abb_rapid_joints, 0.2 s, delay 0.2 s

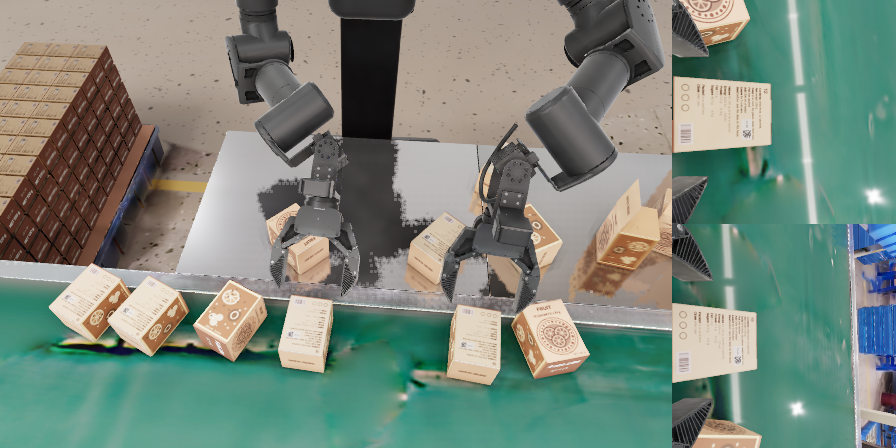R joints -17 -1 24 -97 -30 46 -43, 590 -65 96, 82 -5 -57, -6 -100 0, 100. L joints -45 41 -45 -89 90 53 44, 586 222 98, 57 -6 -82, -11 -99 0, 100. Camera 1001 39 859, -60 -7 -80, -10 99 -2
T_ROB_R: MoveAbsJ [-16.8,-0.5,24.0,-96.9,-30.1,46.0,-42.6], vmax, fine, tool0;
T_ROB_R: g_MoveTo 99.5;
T_ROB_L: MoveAbsJ [-45.0,40.9,-44.9,-89.2,89.5,53.5,44.0], vmax, fine, tool0;
T_ROB_L: g_MoveTo 100.3;

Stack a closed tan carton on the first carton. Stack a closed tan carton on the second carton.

T_ROB_R: MoveAbsJ [-18.3,-2.2,25.7,-95.6,-33.3,44.5,-44.3], vmax, fine, tool0;
T_ROB_R: g_MoveTo 100.2;
T_ROB_L: MoveAbsJ [-45.6,40.5,-45.2,-88.1,89.2,53.8,43.5], vmax, fine, tool0;
T_ROB_L: g_MoveTo 100.2;
